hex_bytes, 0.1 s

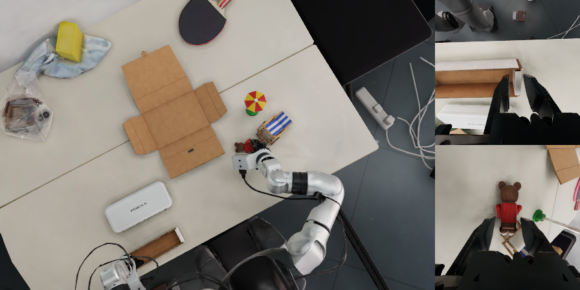R 115 1322 175, -22 85 47, -12 -51 85, 42. L -267 1330 -183, 0 100 0, -87 0 -49, 23. Camera 1354, 0 99 14, 100 0 0

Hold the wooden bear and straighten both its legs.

8008008007F17FD7FDE1F800800800800800800B4A
